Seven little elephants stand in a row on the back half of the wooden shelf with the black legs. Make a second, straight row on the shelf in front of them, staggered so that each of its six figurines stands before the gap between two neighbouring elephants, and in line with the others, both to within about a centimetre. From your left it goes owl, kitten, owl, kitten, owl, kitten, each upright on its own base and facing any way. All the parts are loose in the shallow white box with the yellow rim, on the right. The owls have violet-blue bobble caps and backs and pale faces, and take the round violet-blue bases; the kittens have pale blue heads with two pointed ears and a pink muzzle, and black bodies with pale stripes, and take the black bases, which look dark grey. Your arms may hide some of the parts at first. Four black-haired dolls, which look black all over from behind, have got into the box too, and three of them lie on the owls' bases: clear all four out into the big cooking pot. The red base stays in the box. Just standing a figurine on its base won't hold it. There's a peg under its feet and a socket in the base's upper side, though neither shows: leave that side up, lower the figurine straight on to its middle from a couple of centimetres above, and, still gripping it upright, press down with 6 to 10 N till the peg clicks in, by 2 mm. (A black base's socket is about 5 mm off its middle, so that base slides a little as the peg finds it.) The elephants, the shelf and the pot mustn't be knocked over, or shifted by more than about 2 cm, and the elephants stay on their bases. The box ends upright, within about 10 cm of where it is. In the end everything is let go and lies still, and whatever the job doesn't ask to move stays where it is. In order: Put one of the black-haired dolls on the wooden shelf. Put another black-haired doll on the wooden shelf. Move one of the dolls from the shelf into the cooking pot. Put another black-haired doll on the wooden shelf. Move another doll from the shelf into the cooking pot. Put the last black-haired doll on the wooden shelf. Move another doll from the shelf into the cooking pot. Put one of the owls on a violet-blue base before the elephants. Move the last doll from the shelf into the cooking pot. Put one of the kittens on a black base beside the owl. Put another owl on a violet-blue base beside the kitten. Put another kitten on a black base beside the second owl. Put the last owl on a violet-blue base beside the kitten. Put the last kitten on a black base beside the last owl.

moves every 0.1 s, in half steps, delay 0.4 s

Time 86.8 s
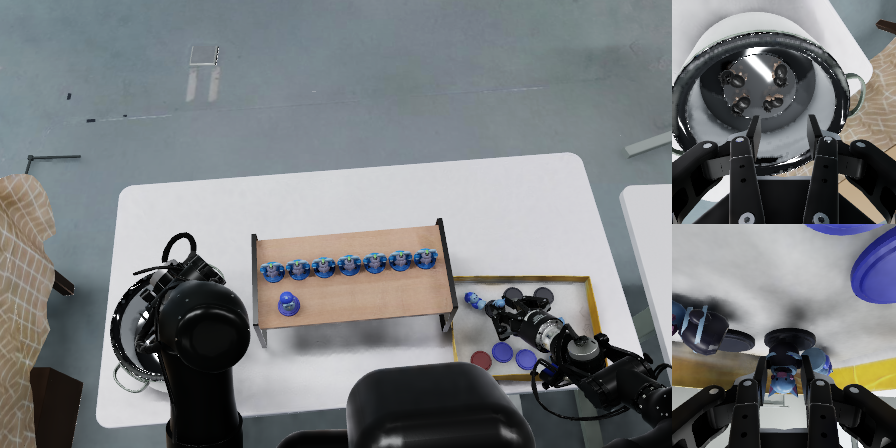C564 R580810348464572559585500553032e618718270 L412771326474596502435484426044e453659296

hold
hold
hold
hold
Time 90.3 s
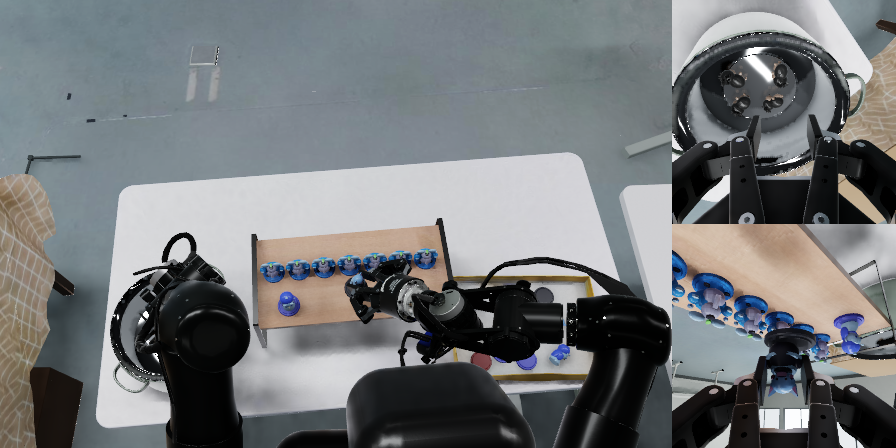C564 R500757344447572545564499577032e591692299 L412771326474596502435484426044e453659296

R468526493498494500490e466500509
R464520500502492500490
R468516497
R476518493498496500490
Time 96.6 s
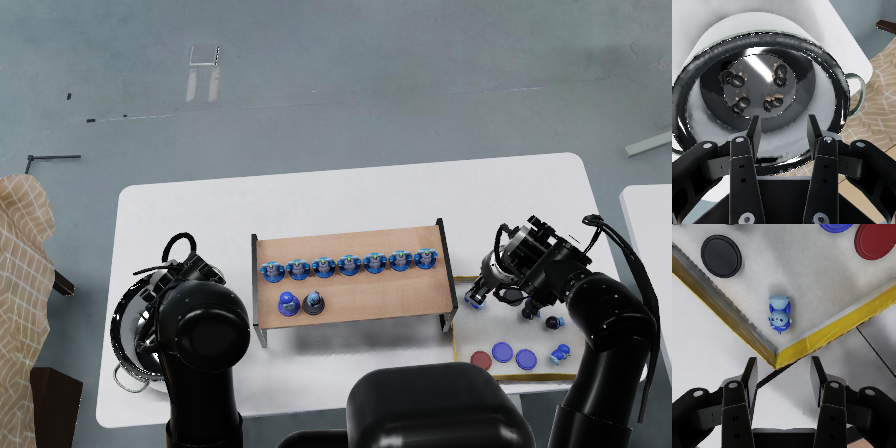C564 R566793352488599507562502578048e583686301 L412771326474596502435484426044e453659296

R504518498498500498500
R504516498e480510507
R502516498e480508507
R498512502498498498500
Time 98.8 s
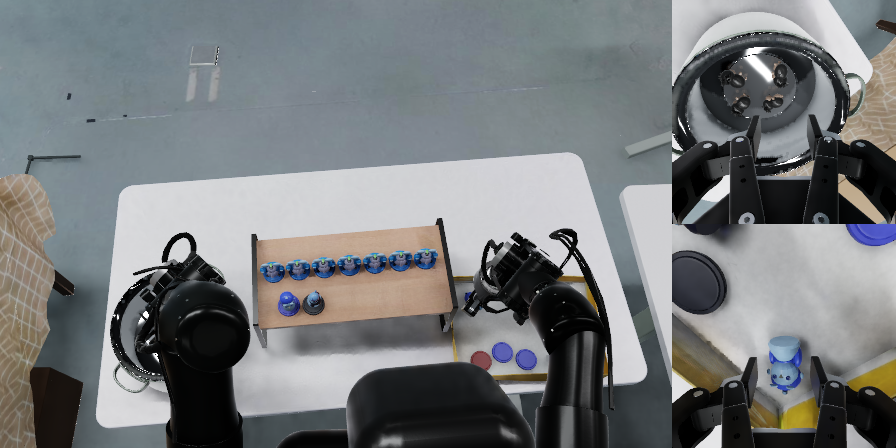C564 R568815352493600504563502578042e576705305 L412771326474596502435484426044e453659296

R496500502500500502483
R500464498
R504428498
R506440508
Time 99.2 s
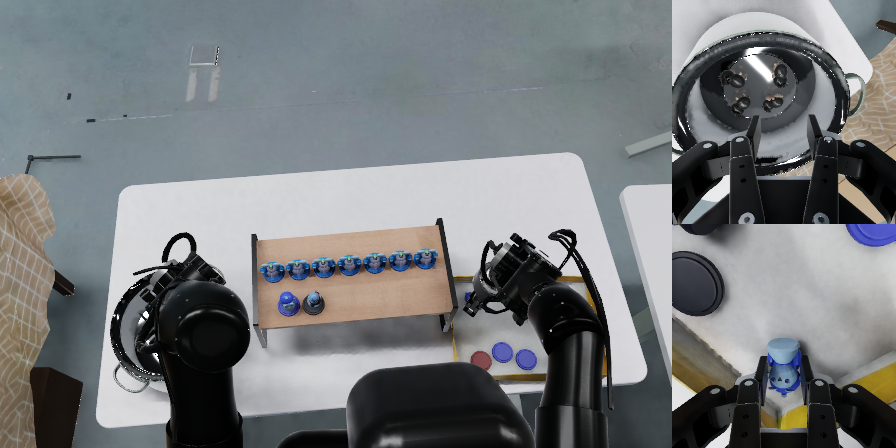C564 R568815352493600504563502578030e576705305 L412771326474596502435484426044e453659296

R504474510
hold
hold
hold
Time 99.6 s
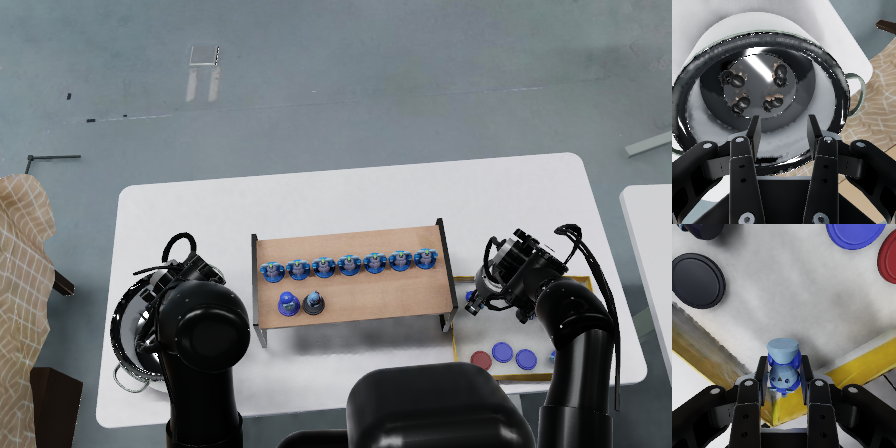C564 R567808351492600503562503578030e577699305 L412771326474596502435484426044e453659296

R513498483496492496490
R522500463490482492490
R513500473496446494490
R500498494504414498490
R496498498504404498490
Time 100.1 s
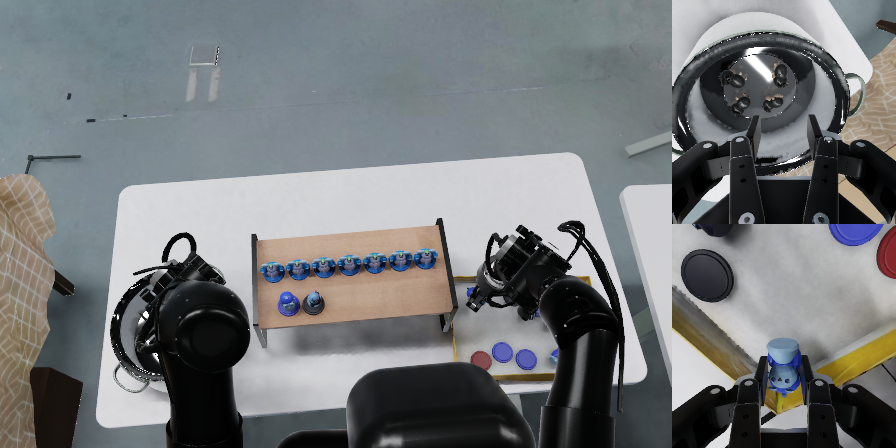C564 R568806351492600503562503579030e578697305 L412771326474596502435484426044e453659296

R496500498504402496490
R496500498504404498490
R494500498504404498490e492500502
R498500500506404498490
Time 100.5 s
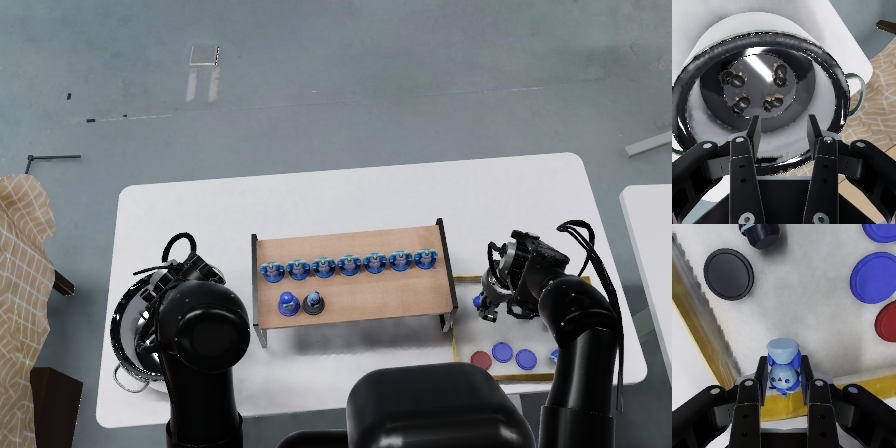C564 R571806347496600500520501598030e576695305 L412771326474596502435484426044e453659296

R496498502506404498490
R498500500504404496490
R494500500504404498490
R496500500504404498490
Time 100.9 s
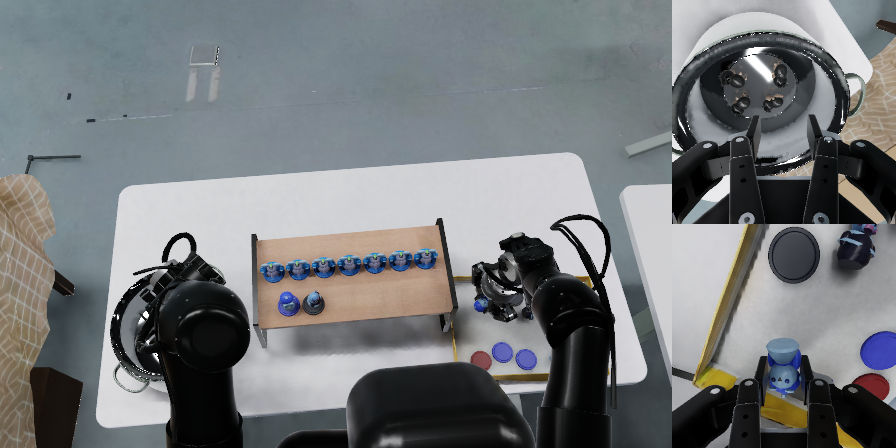C564 R571806347498600502449498586030e574694305 L412771326474596502435484426044e453659296

R496500500504404498490e510504498
R507506478496434496490e514504499
R522512457486460493490
R522524455484474491490
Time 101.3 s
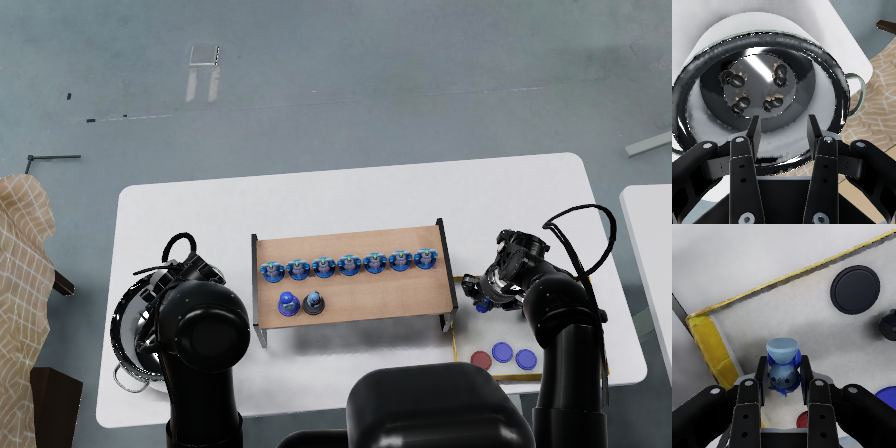C564 R571806347498600504405496530030e571694306 L412771326474596502435484426044e453659296

R515532467486478493490
R507538476488484495490
R505542486492490496490
R500528490496494498514
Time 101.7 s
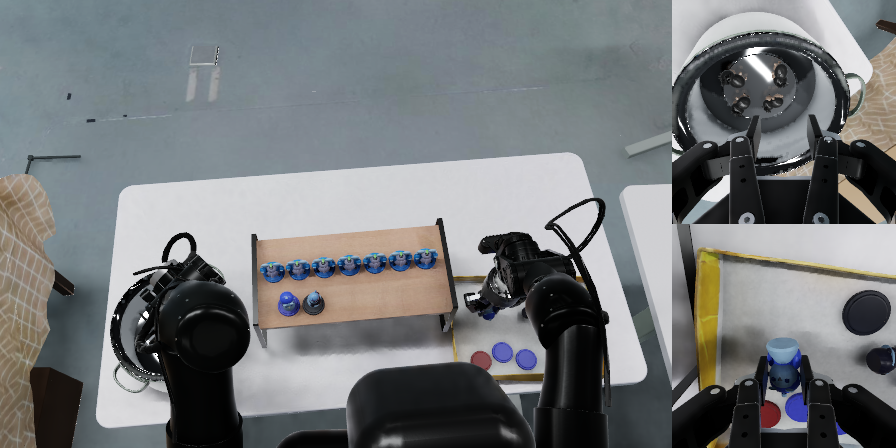C564 R573807342500600499401500486030e572696306 L412771326474596502435484426044e453659296

R500512492498498500513
R502502498498500500510
hold
hold
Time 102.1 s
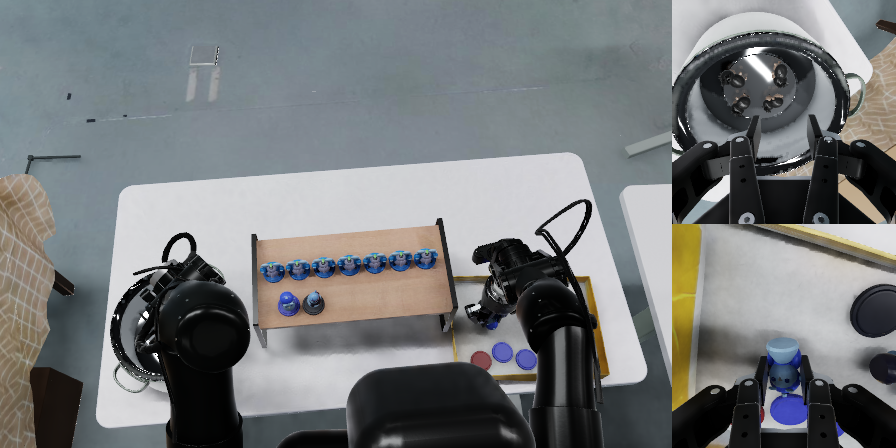C564 R575814339504600493403502476031e571702306 L412771326474596502435484426044e453659296

R500502496
hold
R500466500
R500428500
